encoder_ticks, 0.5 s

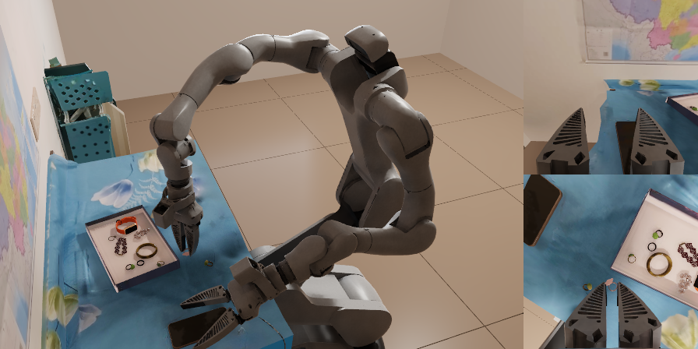R joints 34 7 -134 -50 146 -68 -12, 367 15 41, -1 0 -100, 62 -79 0, 25. L joints 91 5 -17 -136 -7 48 -12, 423 336 96, 93 0 -38, 0 -100 0, 119. Base. Camera 525 1131 1060, -27 -78 -56, -95 33 0
2439,2133,523,1479,3711,1274,1915,25,3086,2107,1852,505,1968,2592,1913,119,0,0,2048

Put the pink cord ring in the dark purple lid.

2450,2147,534,1536,3673,1223,1959,21,3086,2107,1852,505,1968,2592,1913,119,0,0,2048
